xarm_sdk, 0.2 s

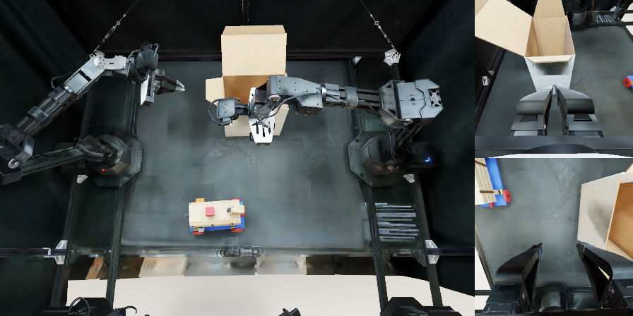R 7 -24 252, -1 15 -99, 100 3 0, 46. L 143 195 259, 1 -86 -51, -100 1 -3, 0. Camera -315 26 1022, 30 0 -95, 0 -100 0
right.set_servo_cartesian([6.9, -23.7, 252.1, -179.8, -8.4, 91.8])
right.set_gripper_position(623)
left.set_servo_cartesian([142.8, 195.1, 258.6, -176.5, -59.4, -93.4])
left.set_gripper_position(0)

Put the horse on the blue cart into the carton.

right.set_servo_cartesian([-45.6, 3.1, 256.6, -179.9, -13.9, 92.3])
right.set_gripper_position(633)
left.set_servo_cartesian([143.2, 197.1, 254.1, -178.4, -59.4, -91.0])
